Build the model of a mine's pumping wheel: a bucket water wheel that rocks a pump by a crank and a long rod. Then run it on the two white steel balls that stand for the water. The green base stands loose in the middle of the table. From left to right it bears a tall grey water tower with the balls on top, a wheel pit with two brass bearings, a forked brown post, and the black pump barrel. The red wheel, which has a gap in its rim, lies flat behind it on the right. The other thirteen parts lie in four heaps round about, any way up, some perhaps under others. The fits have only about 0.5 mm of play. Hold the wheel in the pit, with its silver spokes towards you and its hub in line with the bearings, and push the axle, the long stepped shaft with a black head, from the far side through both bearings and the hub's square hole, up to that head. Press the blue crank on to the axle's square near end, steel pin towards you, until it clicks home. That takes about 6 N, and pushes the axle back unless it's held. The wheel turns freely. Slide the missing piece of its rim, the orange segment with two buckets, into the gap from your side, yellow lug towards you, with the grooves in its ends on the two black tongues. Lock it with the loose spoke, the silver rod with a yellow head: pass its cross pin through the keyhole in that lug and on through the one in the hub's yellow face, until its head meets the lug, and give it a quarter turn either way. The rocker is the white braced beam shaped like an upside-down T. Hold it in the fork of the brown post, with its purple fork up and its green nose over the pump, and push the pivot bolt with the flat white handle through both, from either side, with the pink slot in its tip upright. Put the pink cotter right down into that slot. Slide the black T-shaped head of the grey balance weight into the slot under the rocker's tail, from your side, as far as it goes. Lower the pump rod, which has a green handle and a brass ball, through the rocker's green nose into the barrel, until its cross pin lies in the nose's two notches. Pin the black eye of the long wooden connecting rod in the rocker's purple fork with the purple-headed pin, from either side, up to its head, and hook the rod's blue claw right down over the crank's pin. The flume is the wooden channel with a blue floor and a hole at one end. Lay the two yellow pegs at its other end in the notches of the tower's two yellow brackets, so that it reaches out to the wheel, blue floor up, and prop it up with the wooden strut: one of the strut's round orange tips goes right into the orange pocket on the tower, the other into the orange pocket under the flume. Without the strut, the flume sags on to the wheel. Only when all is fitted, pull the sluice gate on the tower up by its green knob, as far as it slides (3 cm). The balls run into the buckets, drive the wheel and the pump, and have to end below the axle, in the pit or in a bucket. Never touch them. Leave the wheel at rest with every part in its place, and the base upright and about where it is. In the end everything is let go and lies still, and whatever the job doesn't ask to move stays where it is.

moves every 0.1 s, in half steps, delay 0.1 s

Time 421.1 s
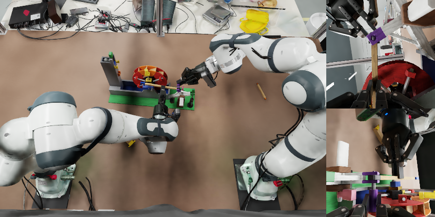C563 R523726402419554480443418507014e612613331 L502723395508501600488599500010e426630299

R499498461
R499498461
R499498461
R499498461
R500498467503496499490
R500498474506498499490 L498498499
R500498474
R500500481506500499490
R500500486506500499490 L498500499
R501500488508500498490 L498500499
R499500487508500498490
R499498487507500497490 L498502499
R499498487507500497490
R499496487507500497490
R501496488507500497490 L496500499
R503496488 L494500498
R504498486 L496496499
R506500487 L496494499
R505502489 L498494499
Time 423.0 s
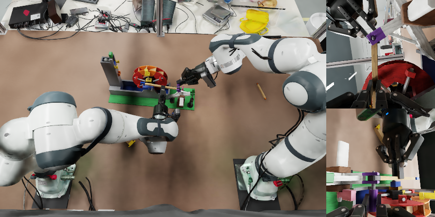C563 R523726402419555481443418507014e612612330 L502723395508501600488599500010e426630299

R507504490 L501492498
R502506489 L504494498
R499508490 L506494499
R497506491 L507498497
R492504490 L508502498
R491500492 L506504499
R489496491 L504508498
R494492491 L498508499
R497488491 L494508498
R502488489 L491504499
R509488489 L490500501
R512494489 L491496499
R514498490 L493490500
R511504491 L497490498
R510508492 L501488498
R506510492 L506490499
R498512492 L508492498
R496510492 L506496499
R490506493 L506500499
R493502493 L503500499
R496498492 L500498500
R498498492
R501500491 L498498499
R501500488
R500500486
R500500481
R500500478
R499500476
R499500473
R498500470
R499500468
